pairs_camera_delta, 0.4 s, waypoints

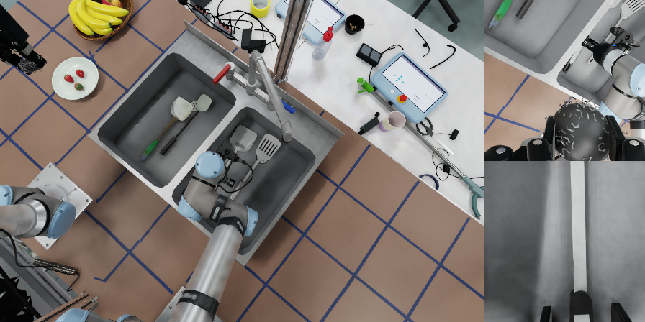R -89 68 959, 0 18 98, 86 49 -10, 47. L -414 -192 468, 43 46 78, 90 -14 -41, 40. Camera 976, -1 -18 -98

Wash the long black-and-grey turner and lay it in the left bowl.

R: position x=-1 y=+0 z=-1 grip=-46 | L: position x=+0 y=+0 z=+0 rotation rx=+0.1 ry=+0.0 rz=+0.0 grip=-40
